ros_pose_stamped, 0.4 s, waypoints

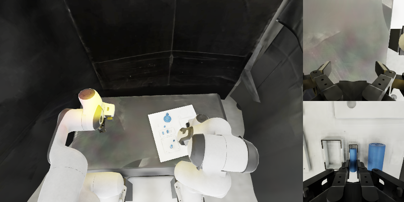R 277 -324 46, -7 -2 -100, 19 -98 0, 13. L 331 248 311, 1 2 -100, -100 3 -1, 85. Camera -85 -27 1222, 52 -1 -85, -5 -100 -2
right_pose: {position: {x: 0.2767, y: -0.3235, z: 0.0463}, orientation: {x: 0.995, y: 0.096, z: -0.038, w: 0.005}}
right_gripper: {position: 0.0132}
left_pose: {position: {x: 0.3306, y: 0.2479, z: 0.3114}, orientation: {x: -0.698, y: 0.716, z: 0.003, w: 0.010}}
left_gripper: {position: 0.0849}

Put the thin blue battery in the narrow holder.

right_pose: {position: {x: 0.2774, y: -0.3241, z: 0.0464}, orientation: {x: 0.995, y: 0.093, z: -0.032, w: 0.003}}
right_gripper: {position: 0.0002}
